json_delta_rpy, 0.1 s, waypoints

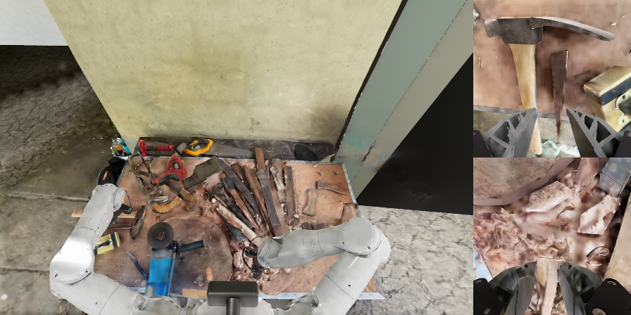R 251 -99 51, 9 19 -98, 90 -43 0, 25. L 443 571 117, 10 29 -95, -99 1 -10, 32. Camera -56 -7 1174, 64 0 -77, 2 -100 1

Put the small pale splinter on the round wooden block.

{"right": {"position": {"x": 8.0, "y": 6.9, "z": 1.1}, "rotation": {"roll": -0.1, "pitch": 0.3, "yaw": -0.2}, "grip": 0.24}, "left": {"position": {"x": 0.3, "y": -0.2, "z": -0.1}, "rotation": {"roll": -0.2, "pitch": -0.2, "yaw": -0.3}, "grip": 0.42}}
